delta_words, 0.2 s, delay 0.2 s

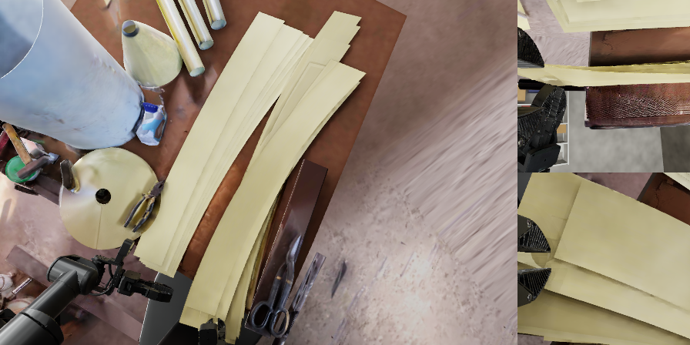R -143 1194 -326, -5 93 37, 100 3 4, 16. L -293 1172 -231, 93 17 -32, 14 -98 -10, 41. Camera 1223, 0 99 14, 100 0 0

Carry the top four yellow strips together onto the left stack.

R right 1 up 10 tipaway 0 open 24 L right 9 down 11 near 4 tipaway 0 close 1
